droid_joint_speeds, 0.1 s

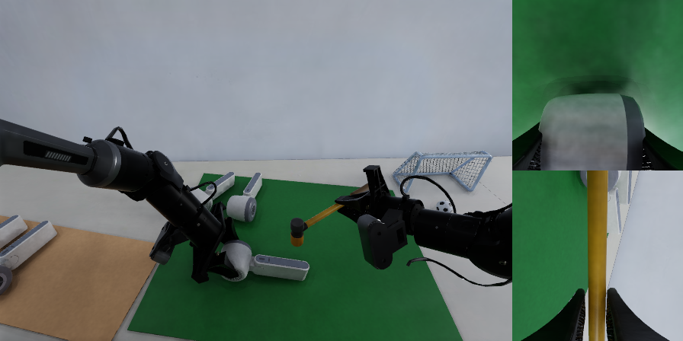R joints -4 106 -30 -53 -53 -73, 380 -166 123, 68 58 -45, 34 30 89, 13. L joints -14 111 -63 -45 46 -76, 308 49 42, -4 -54 -84, 100 -6 -1, 51. Camera 11 5 470, 81 1 -59, 2 -100 2

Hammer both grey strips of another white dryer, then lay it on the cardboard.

[0.00, 0.00, 0.00, 0.00, 0.00, 0.00, 1.00, 0.02, 0.02, -0.01, -0.02, 0.01, 0.02, 0.54]
